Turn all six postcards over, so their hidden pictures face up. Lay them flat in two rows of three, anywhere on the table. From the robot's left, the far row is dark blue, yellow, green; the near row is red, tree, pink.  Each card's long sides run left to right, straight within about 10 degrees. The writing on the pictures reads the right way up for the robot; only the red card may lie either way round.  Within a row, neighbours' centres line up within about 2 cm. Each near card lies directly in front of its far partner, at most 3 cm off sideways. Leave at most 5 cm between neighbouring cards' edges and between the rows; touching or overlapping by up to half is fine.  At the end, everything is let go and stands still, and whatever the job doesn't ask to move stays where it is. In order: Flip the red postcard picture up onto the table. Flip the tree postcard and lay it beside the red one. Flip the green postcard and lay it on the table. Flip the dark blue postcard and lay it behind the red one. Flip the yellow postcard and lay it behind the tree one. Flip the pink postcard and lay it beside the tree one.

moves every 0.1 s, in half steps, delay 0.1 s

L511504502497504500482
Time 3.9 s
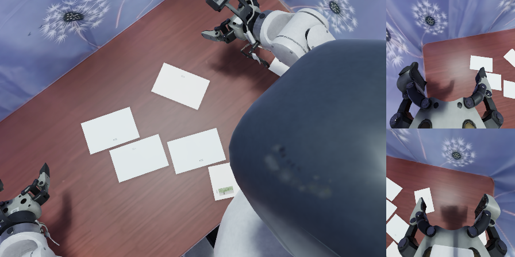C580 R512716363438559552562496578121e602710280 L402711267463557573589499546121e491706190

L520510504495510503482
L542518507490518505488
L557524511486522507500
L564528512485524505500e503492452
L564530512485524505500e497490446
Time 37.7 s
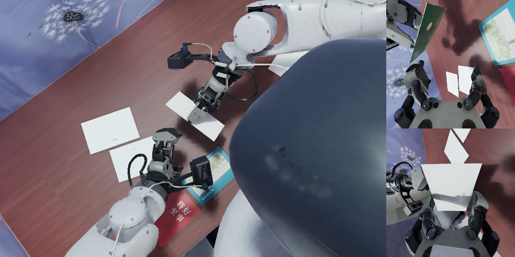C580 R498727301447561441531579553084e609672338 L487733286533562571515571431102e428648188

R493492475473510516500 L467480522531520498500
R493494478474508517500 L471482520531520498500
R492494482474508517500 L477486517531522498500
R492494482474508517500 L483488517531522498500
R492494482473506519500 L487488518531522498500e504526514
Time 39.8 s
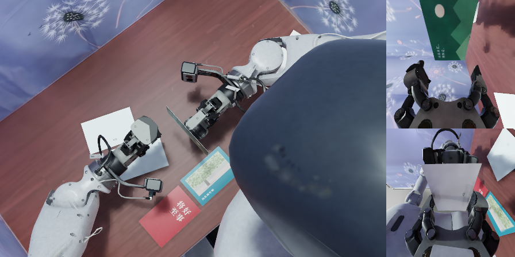C580 R493722291425500434499600501084e611688325 L479722297575501566499600499102e433664199

hold
hold
hold
L509498508
L519498517
L527498521
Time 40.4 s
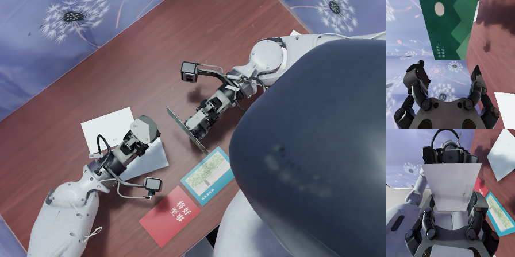C580 R493722291425500434499600501084e611688325 L479721298575501566499600499102e433664200

L530498521501502501500e509520502
L530498521e510522501
L531496525
L527498518
L519498512
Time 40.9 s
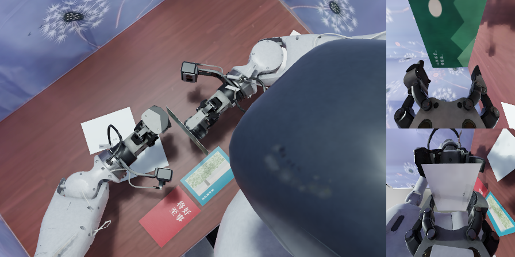C580 R493722291425500434499600501084e611688325 L485721303575502566498600500102e434667202

L510500506501500499490
L509500505501500499490e508514494
L506500502500500500479e506514490
L503500500499500499484
L501498499499500499489
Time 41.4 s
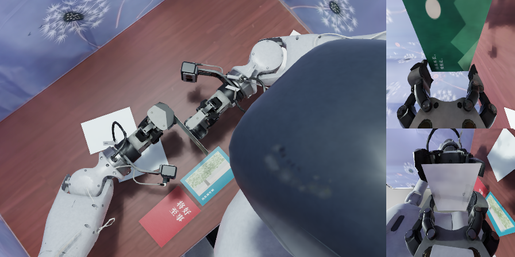C580 R493722291425500434499600501084e611688325 L487721304575501566498600500088e435669202

L501500501500500500490
R501500501500500500519 L501500501500500500490
R501500501500500500519
R510500509500500500513 L499500499
R518500516 L495502493e505512486
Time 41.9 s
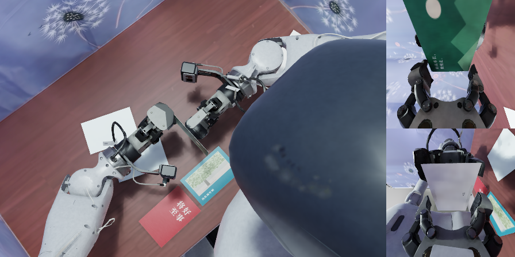C580 R494721291425500434499600501101e612687325 L487721304575501566499600500088e435669201

R533504535 L502512491493496499490e504510477
R545506545503502500500 L507522493487490499490
R550510555508502499500 L515524495477484501490
R551510553511500499500 L518526497469478502490
R547510555511500499500 L523520499469478502490
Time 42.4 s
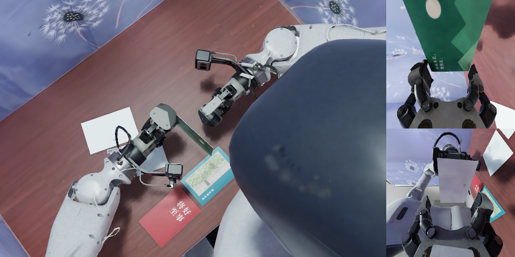C580 R503722300425501433498600504102e617683327 L488726304568511572499599486088e435670197

R547508555511500499500 L521518500469480502490
R547508555511500499500 L520516502469480502490
R548508558513500501500 L520516502470478500490
R543508554513500501500e520486499 L521518503470478500490
R540508551511502499500e518488497 L521520503469478502490
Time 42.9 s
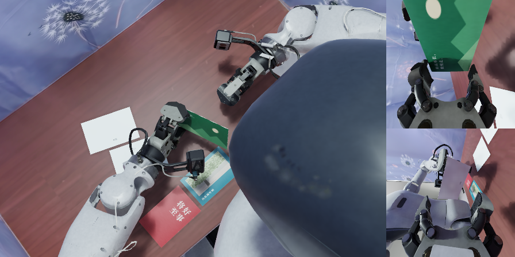C580 R515724312426507433497599514102e622677328 L493733305552535578503590457088e434667193

R537508543511502499500 L523518504469478502490
R535508539511500499500 L526514507470480500490
R529506534511498499500 L525514508470480500490
R525504532511500499500 L523516507470478500490
R522502530511500502500 L524516506470478500490e520532529
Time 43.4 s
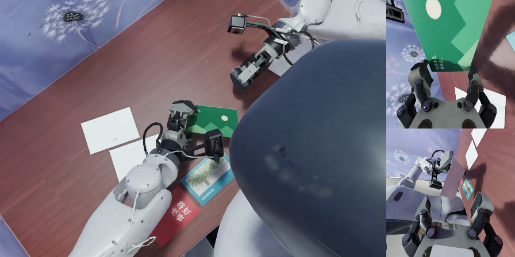C580 R523726321427514433497597523102e625674328 L497739306534560573513574434088e436670198

R522504527511500502500 L524520506470478500490e525536532
R518504522511500499500 L525518508472478499490
R517502520511500499500 L523520507469478499490
R513500519513500501500 L517522507467478501490
R511500518511500502500 L519522509469478502490
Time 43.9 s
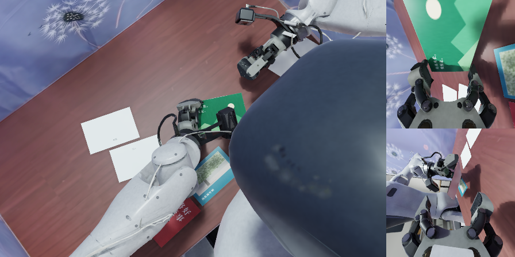C580 R528727326427520434496595532102e627672329 L501746306519580558528552419088e442677208

R511498515511498502500e507500495 L517524507469478502490
R509500514513498501500 L519526506470478500490
R508500509508500499500 L516526506470478500490
R509500508506500500500 L516526506467476501490
R505500507 L512526508469476502490
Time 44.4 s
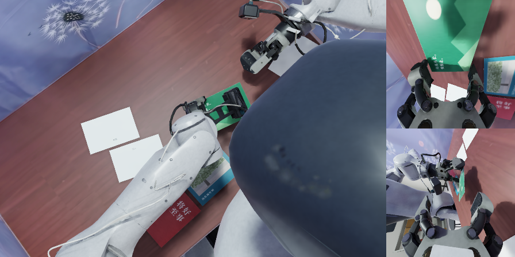C580 R530727329428525436495591541102e628671328 L505753306508594534545528415087e452683223

R502500504 L512526508469476502490
L510528504467476501490
L510526504470478500490
L504516504483486501490e518480543
L502514504487490502490e508474536
